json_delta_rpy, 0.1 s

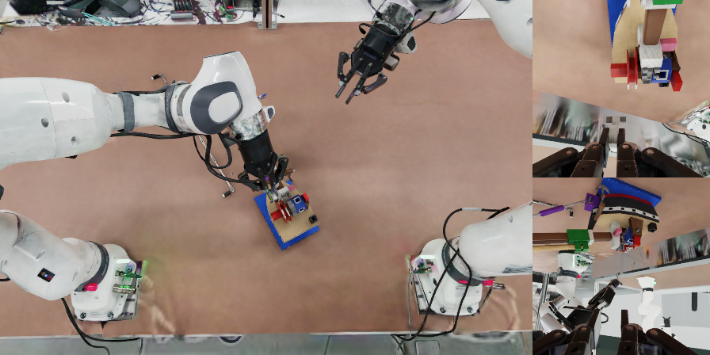R 371 -178 374, -73 56 -40, -60 -80 -2, 22. L 150 5 281, -58 -27 -77, 43 -90 -1, 9. Camera -85 18 1042, 34 0 -94, -1 -100 -1

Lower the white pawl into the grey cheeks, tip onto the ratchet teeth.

{"right": {"grip": 0.25}, "left": {"position": {"x": 3.8, "y": -2.1, "z": -3.3}, "rotation": {"roll": -0.3, "pitch": 0.5, "yaw": 0.0}, "grip": 0.00}}
